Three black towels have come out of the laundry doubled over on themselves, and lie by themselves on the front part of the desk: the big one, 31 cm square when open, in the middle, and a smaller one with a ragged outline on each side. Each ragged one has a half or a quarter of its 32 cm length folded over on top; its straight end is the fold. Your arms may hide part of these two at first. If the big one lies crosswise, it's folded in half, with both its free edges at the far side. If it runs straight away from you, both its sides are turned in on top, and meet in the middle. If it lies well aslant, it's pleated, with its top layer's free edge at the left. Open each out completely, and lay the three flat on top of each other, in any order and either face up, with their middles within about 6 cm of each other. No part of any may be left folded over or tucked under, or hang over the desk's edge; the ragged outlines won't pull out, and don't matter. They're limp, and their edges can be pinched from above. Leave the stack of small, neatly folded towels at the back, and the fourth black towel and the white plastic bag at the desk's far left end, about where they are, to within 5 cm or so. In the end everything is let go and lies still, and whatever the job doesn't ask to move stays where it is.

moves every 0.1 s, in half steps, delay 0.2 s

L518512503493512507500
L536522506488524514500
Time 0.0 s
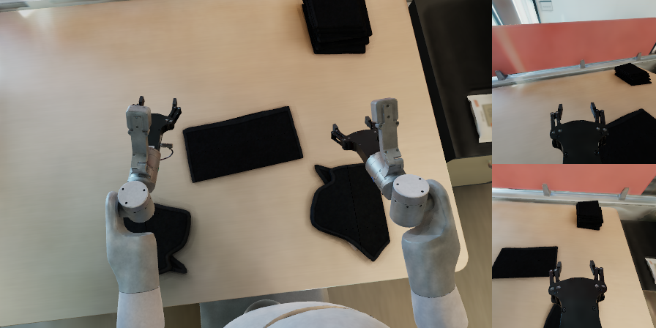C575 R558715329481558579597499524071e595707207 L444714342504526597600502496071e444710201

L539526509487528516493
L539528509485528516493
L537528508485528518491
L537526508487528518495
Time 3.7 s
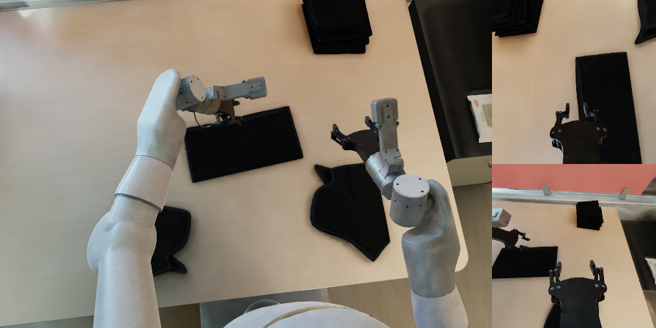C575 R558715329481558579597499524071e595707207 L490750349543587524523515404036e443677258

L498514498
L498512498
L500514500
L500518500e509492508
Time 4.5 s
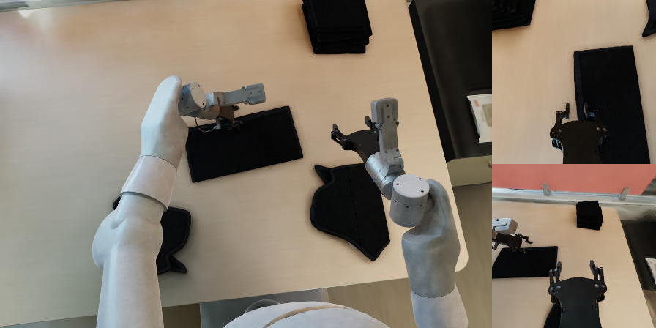C575 R558715329481558579597499524071e595707207 L490756349543587523523515404036e446677259

L498504500500500500477
L498502502500500500493
L500502502500500500493
L500500500500500500493
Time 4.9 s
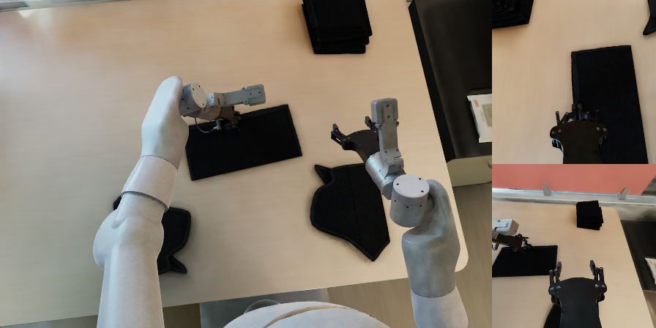C575 R558715329481558579597499524071e595707207 L489757349543587523522514404007e446677259

hold
hold
hold
hold
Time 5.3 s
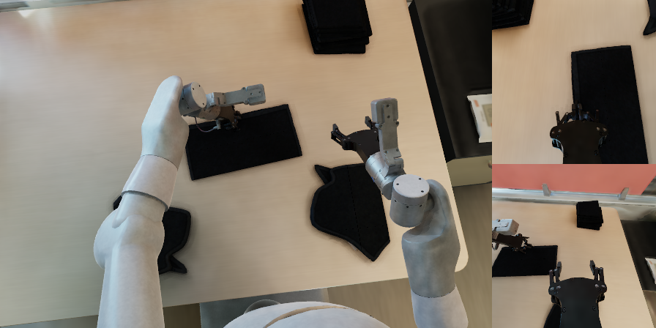C575 R558715329481558579597499524071e595707207 L490756349543587523522515404007e446677259

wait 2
L504470490
L505440481
L509416469
L511404459496500497493
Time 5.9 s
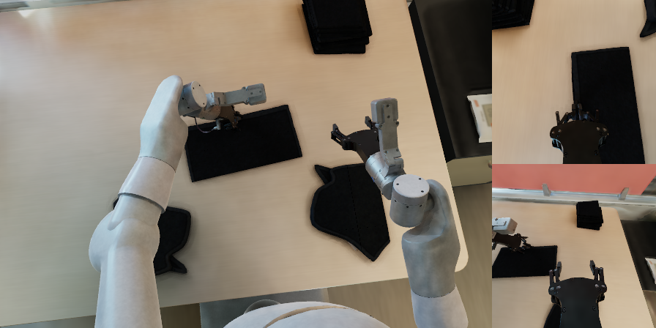C575 R558715329481558579597499524071e595707207 L490751347542588523523514404007e442678258

L508438475
L502478498
hold
hold
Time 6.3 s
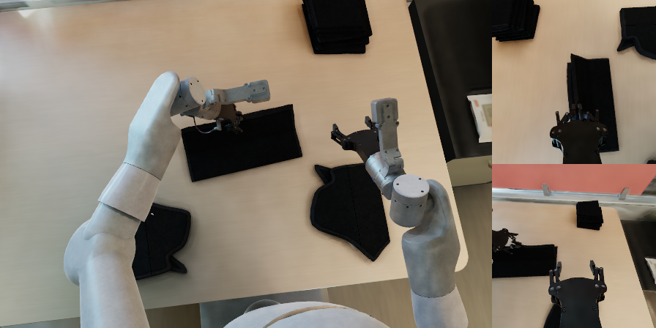C575 R558715329481558579597499524071e595707207 L491739341543588521523512403007e434678255

hold
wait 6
L507464471498500500493
L514430441494500499493
L519424422
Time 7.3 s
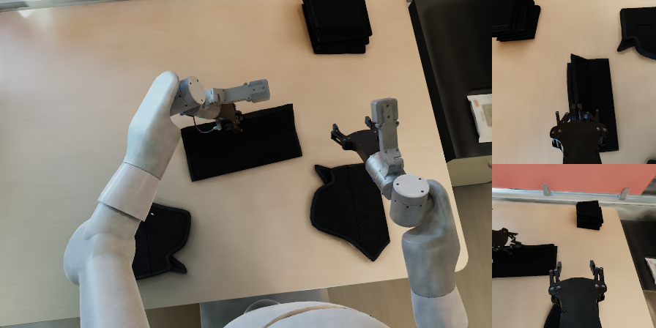C575 R558715329481558579597499524071e595707207 L492736339543588520523511403007e431678253

L520436414
L518460418e446486471
L516478426e451482476
L507488432
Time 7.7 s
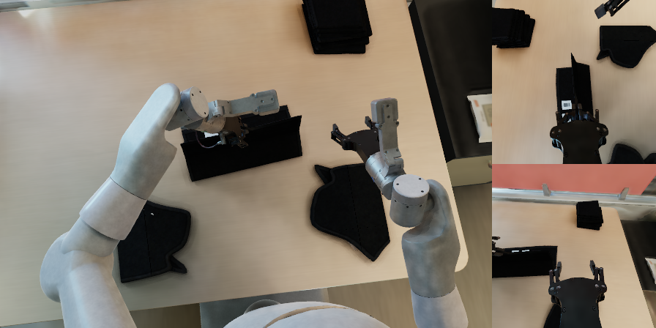C575 R558715329481558579597499524071e595707207 L496723323545587519524509403007e422677248

L507494457
L509502455
L512506439
L516508426e477506470
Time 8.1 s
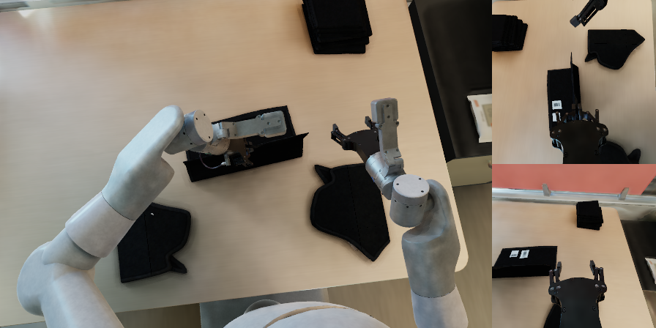C575 R558715329481558579597499524071e595707207 L498721313543588519523510403007e416676244

L510506453e483496483
L506516454
L507524442
L512530427
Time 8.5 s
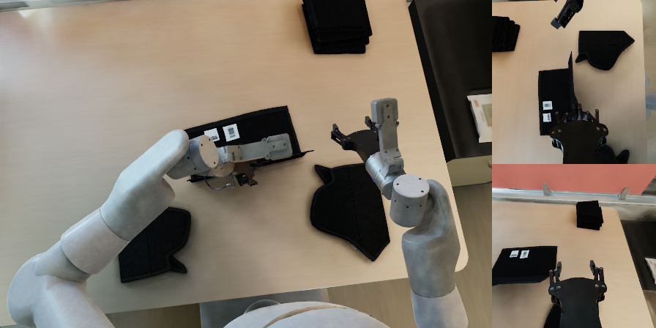C575 R558715329481558579597499524071e595707207 L500722302544588520523510403007e413678239

L507518457
L507526459
L506538450
L509546435
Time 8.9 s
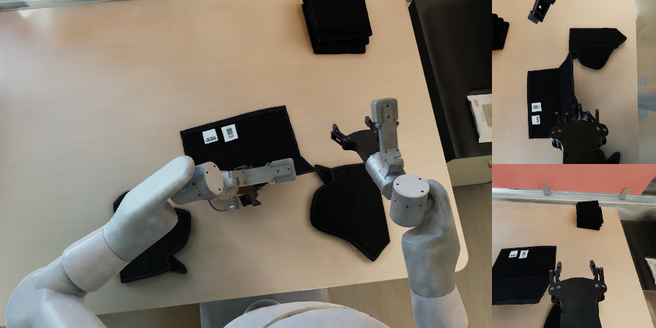C575 R558715329481558579597499524071e595707207 L502727292544588520523510403007e412682232

L505530458
L507532459
L506542450
L509550435
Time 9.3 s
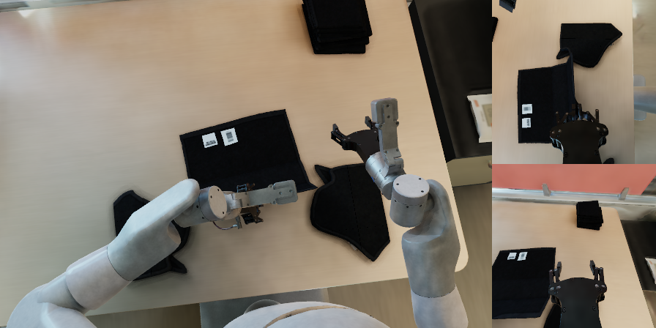C575 R558715329481558579597499524071e595707207 L504734283544588520524511403007e411686225

L505532458
L507534461
L506544454
L508554437
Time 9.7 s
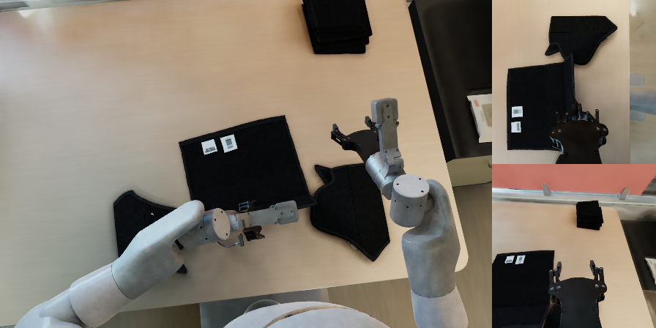C575 R558715329481558579597499524071e595707207 L505741275543588520524511403007e411689218

L507550446
L506546454
L502526474498502500526
L498510488496502499526
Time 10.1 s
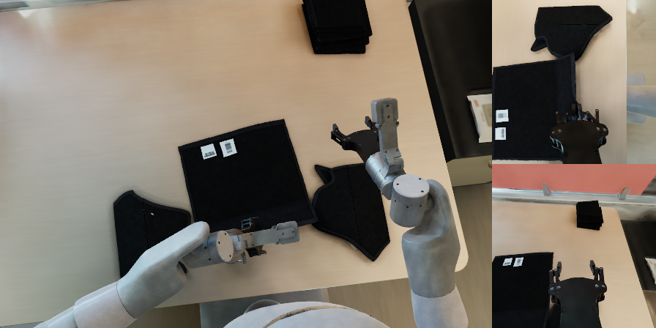C575 R558715329481558579597499524071e595707207 L507751265544588520523510403007e411691211

L498490498498500500520
L498480500
L500438500
L498402500
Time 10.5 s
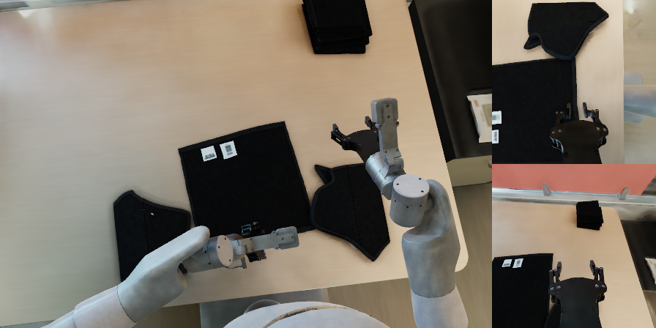C575 R558715329481558579597499524071e595707207 L507750263544588518523509403031e410691211

L501430504
L501478504
hold
hold
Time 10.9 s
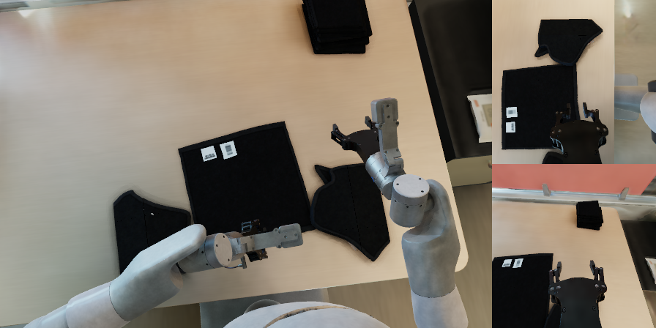C575 R558715329481558579597499524071e595707207 L506738264544588518523509403031e409689214

L471496505
L441492511
L426490516
L450494508
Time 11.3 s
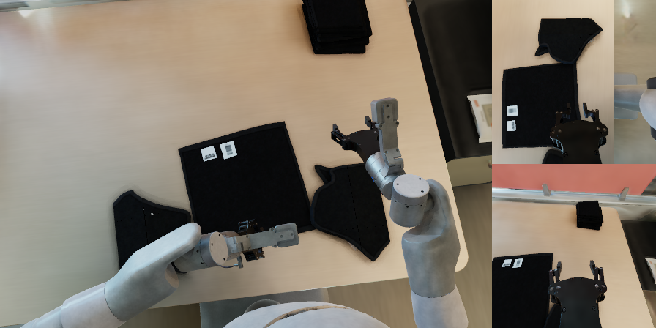C575 R558715329481558579597499524071e595707207 L501737265545588518522509403031e406686212

Re520492503 L460502508494488501500
Re524492504 L461504506488478500500
L458508509484470499500
L464508508482466499500
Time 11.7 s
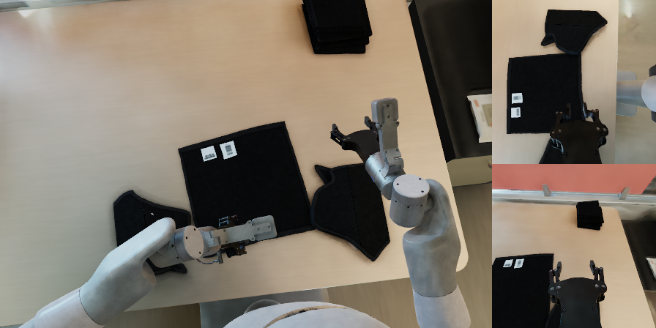C575 R558715329481558579597499524071e596706208 L491736266543588518530504405031e402681207

L466508509484466501500
L468508507484466501500
Re527488507 L464510508483466503500
Re529488507 L454514511485462508500e468442531
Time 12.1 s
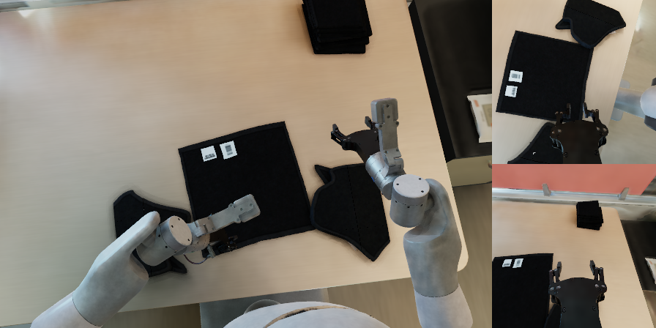C575 R558716329481559579597499524071e598705208 L486737267541590516551492414031e401680205

R504500501 L449514512486460510500e479462517
L449514512486460510500
R492518474492502501494 L458512511490464509500
R488534451484504499494e502498478 L468512507495468507500
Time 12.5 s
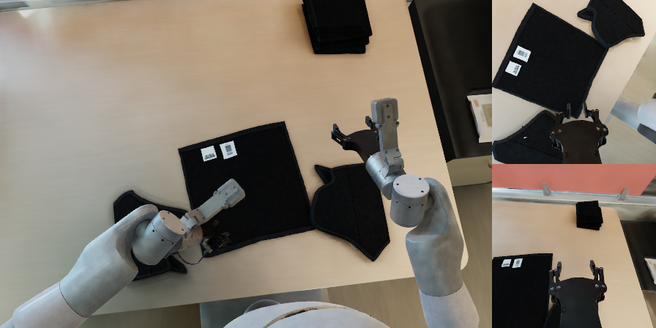C575 R558715329482558579597498524071e600704208 L478739269532593516572487432031e397674208

R485532453486504500495e507496481 L479508503495478505500e491484505
R490532452487504496492 L479508503497478504500e486470512
R485540443484504497493 L466510511501472508500
R484534451486502500500 L475508502499478506500
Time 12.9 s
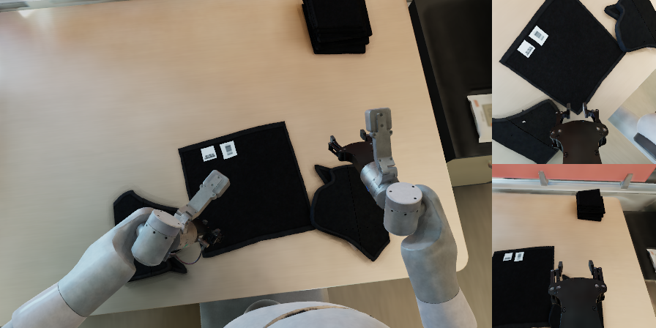C575 R557721320486566574598498520063e599705204 L472741270525595519585488449031e397674207

R486536449484502499492e501496480 L480508501501480506500
R485538443484504499493e502496478 L473508504503474507500e492486499
R489532454486504498495 L480508499501478504500e492484501
R486536449484504499492 L477506502503478507500
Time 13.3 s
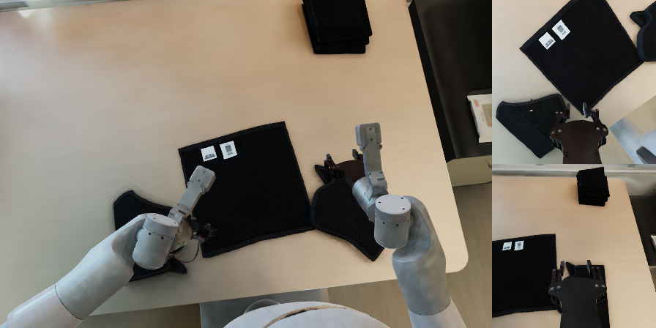C575 R554729310488574567598500518053e595705199 L467743272517596524593492465031e395671206

R483540442482504499493e494496477 L475508504507474505500
R484534449486502500500e511492484 L482508499506480503500
R490532452487502496493 L478510496505480505500
R487538443482504497493 L475508502507474505500
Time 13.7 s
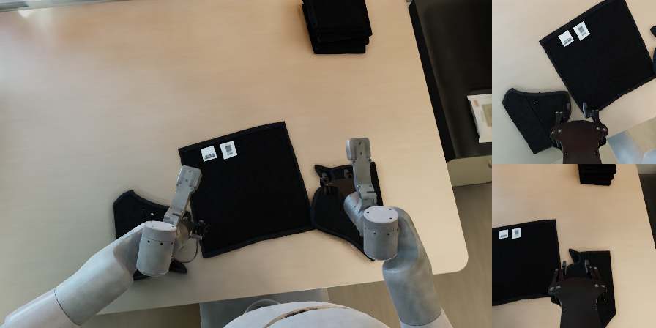C575 R551735301490580559599500515046e592705195 L462744273509595530598496481031e395670205

R484534449486504502495e503494482 L480508499506478503500
R489530456488504500492e514492490 L486508498506484501500
R495528459488502496493 L484506499506484503500
R494524464488502498500 L486506498506486503500
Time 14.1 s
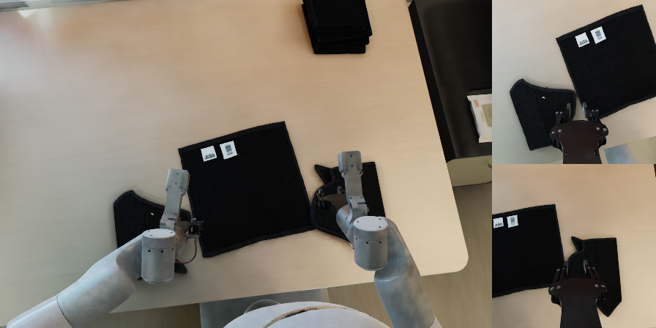C575 R549741292493585552599501512038e590705191 L458745274502593536600499497031e395670203

R495522469490502498500 L492506499504490501500
R494518475492502499500e524494504 L495506495502492500500
R498514477494500499500e533492511 L492504499502492500500
R504506490 L492504499504490501500
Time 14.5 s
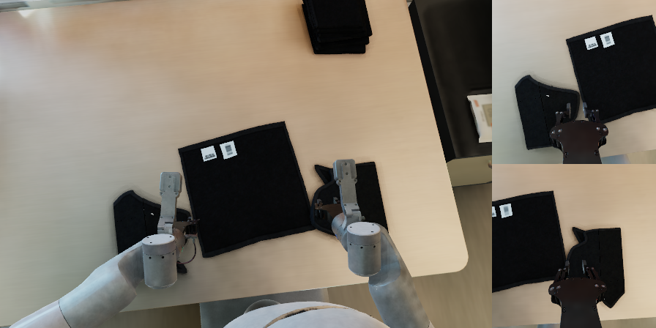C575 R547745286494588546599501510033e590704189 L455746274497592540600501505031e395671202

R501504494 L488504500506486501500
R501504494 L488506498506486501500
R501504494e530494517 L488506498506486501500
R501502494e535494520 L490506496504488501500
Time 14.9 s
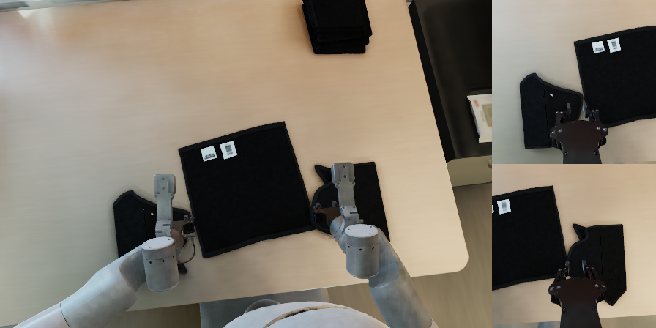C575 R547746285495589546599500511033e594704191 L453746275493590543599501515031e395671201

R507502497 L497504495e497494504
L501504496e497494506
hold
hold
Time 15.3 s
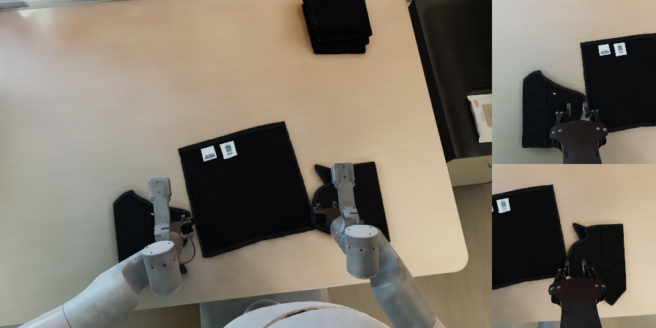C575 R547746285495589546599500511033e596703192 L452747275491589544598501520031e395671200

hold
hold
hold
hold
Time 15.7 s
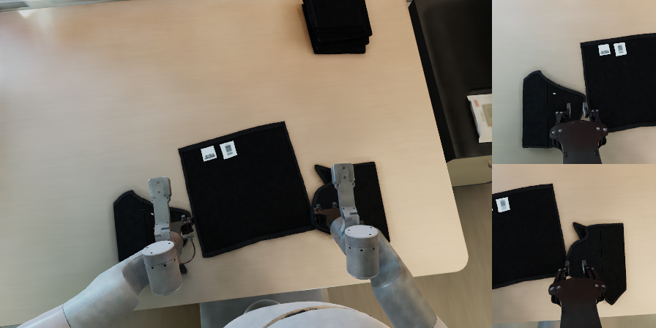C575 R547746285495589546599500511033e597703192 L452747275491589544598501520031e395671201

hold
R502516500 L496516499
R502530500 L492530499
R504534499 L492534497
R505528497 L496528497
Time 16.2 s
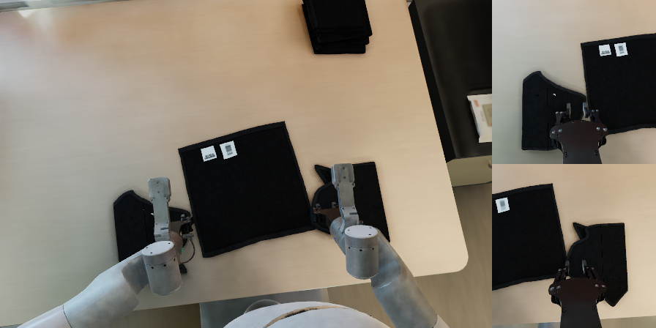C575 R547749285495589546599500511033e599702193 L451750275490589545598501520032e395671200

R505522497e522492512 L498522498
R503518496e520492511 L499516496
R502514500 L501516496
R500514500 L500516498
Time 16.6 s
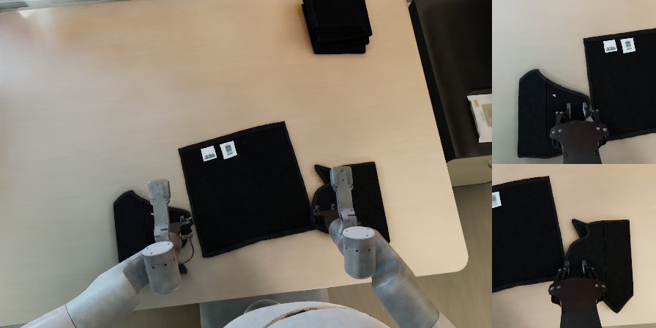C575 R548753285495589545599500511033e603701194 L450754275490589545598501520032e395672200

R500514500 L502516498
R500516500 L502516498
R500510500 L503512496
R500504500498500500467 L503506496498498498468
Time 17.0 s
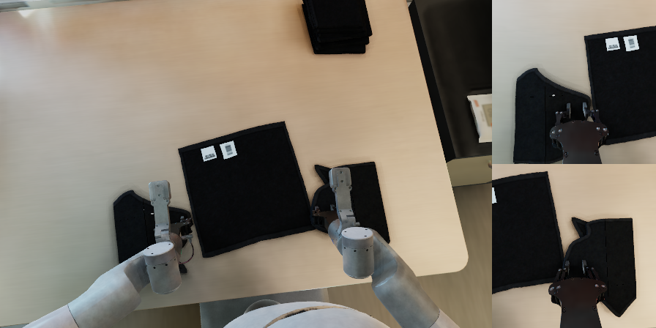C575 R548756285495589546599500511033e604700195 L450757275490589545598501520032e396673200

R500502500500500500467 L503504496498498498468
R500500500500500500480e507498505 L503504496500500500480
R500502498500500500493 L500502498500500500492
R502500500500500500493 L502502498498500500492
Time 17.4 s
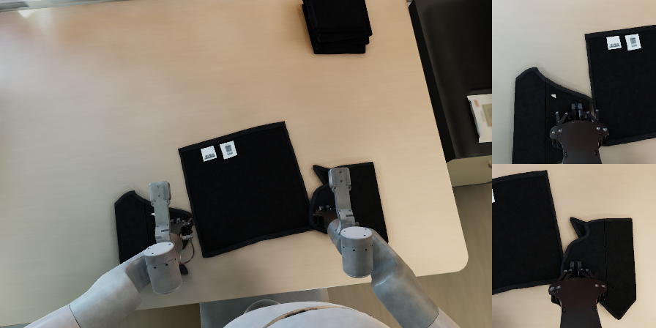C575 R548757285495589545599500511009e604700195 L450757275490589545598500520009e396674200

R500500500500500500493 L500500500500500500492
hold
hold
hold
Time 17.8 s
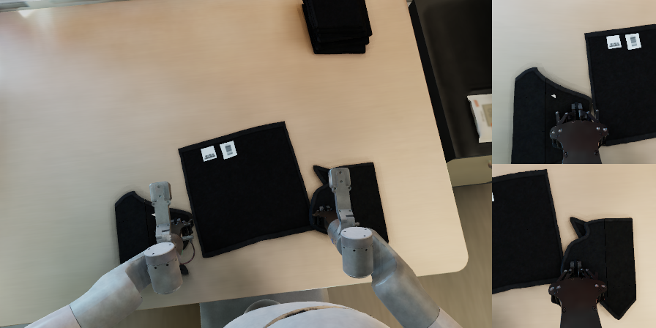C575 R548757285495589545599500511009e605700196 L450758275490589544598500520009e396674200

hold
R508472501498500510493 L494472499502500490492
R514444502496500522493 L488442498504500478492
R530426505499500528493 L472424497509500471492
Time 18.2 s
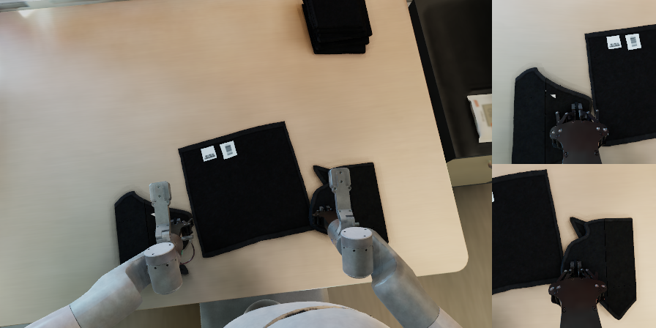C575 R548755284492589544599504511009e607698195 L450756274494589544598497520009e394668198

R540424503498500534493 L464420494509500467492
R552428503496500534493e584420481 L451424492507500469492
R558432504495502532493e582410481 L445426491507500469492
R572438504495500528493 L431432489507498473492
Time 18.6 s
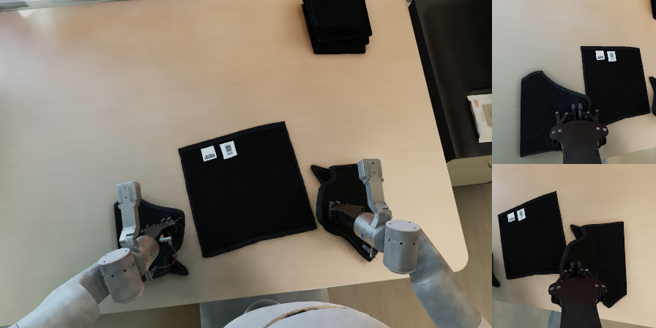C575 R553739286468585542595531511009e616690190 L445740274517585549593470519009e389643192

R577444503498500526493 L419438485506498477492
R581464503498502512493e533436475 L417454484502498488492
R576476505e534436489 L419470485
R573482502 L429474486
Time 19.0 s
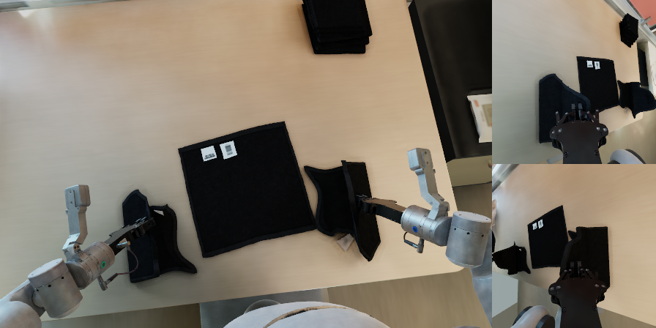C575 R567726288453578542587548510009e625677186 L432727271532579553586453518009e392617187

R549488500 L449484490
R552494505e517462497 L447492489
R564496505e521452497 L437494488
R577502503 L423496485
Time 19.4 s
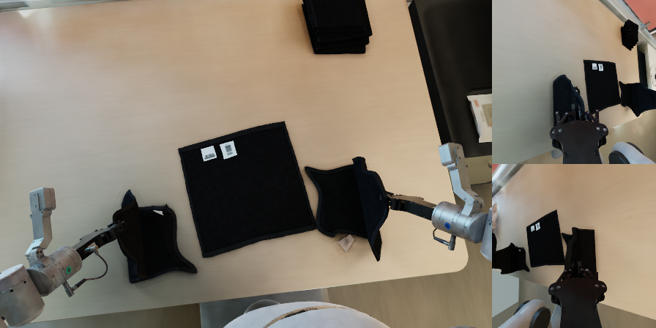C575 R578722289453578542587548510009e629669184 L421723269532579553586452518009e395609184

R553502501 L445498489e503504482
R550508504e515464505 L447508489e497514483
R562514504e521452510 L441512490
R575524500 L427518486
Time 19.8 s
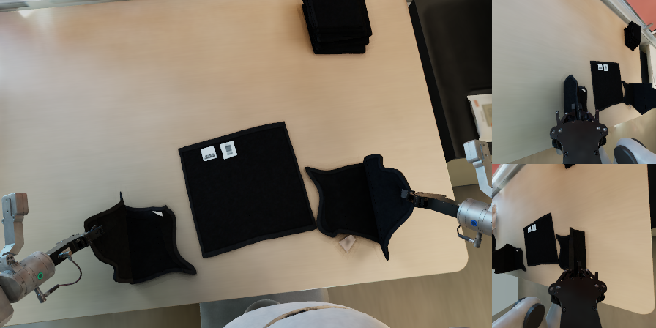C575 R590722290453578542587547510009e632663184 L409723266532579553587453518009e396609183

R551518500 L449514488
R546522504 L453522488
R556530505e517464521 L447532487
R564538503e518464527 L438540484
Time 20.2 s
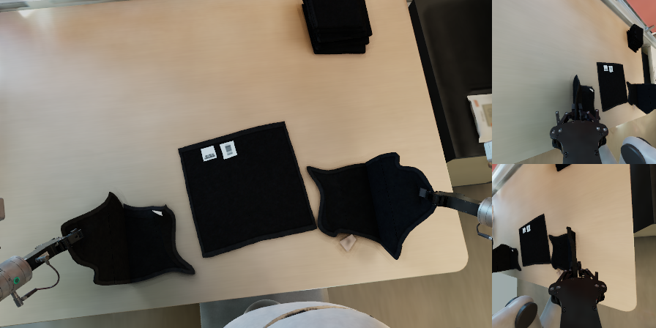C575 R602726291453578541588547510009e635656186 L397725264532579553587453518009e394612183

R545530495 L457528489
R539536498 L461534490
R544546503 L455546489
R552554503 L449556488
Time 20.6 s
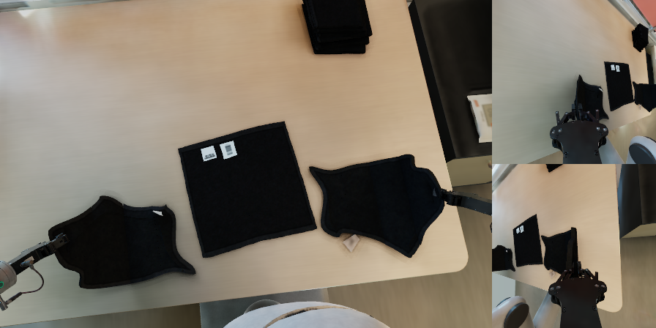C575 R612732292453578542588547510009e637652190 L387732262532579553587453518009e392618185

R536536504 L465538490
R534536504 L467540491
R537546506 L459552491
R546556504 L457562489
